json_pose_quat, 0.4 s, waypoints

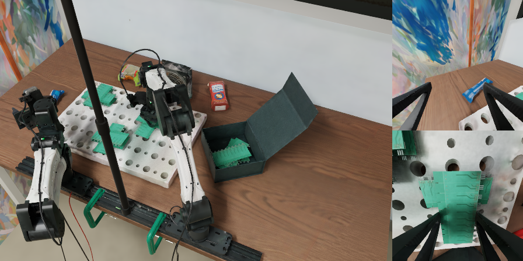R 340 78 81, 6 11 -99, 100 -2 6, 59. L 121 445 207, 36 93 -6, 93 -36 -6, 91. Camera -445 -429 1050, 61 26 -75, 40 -92 1
{"right": {"position": [0.340, 0.078, 0.081], "rotation": [0.020, -0.711, -0.700, -0.061], "gripper": 0.059}, "left": {"position": [0.121, 0.445, 0.207], "rotation": [0.405, -0.614, -0.394, -0.552], "gripper": 0.091}}

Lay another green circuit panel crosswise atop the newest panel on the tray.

{"right": {"position": [0.340, 0.101, 0.072], "rotation": [0.040, -0.699, -0.710, -0.076], "gripper": 0.048}, "left": {"rotation": [0.405, -0.613, -0.394, -0.552]}}
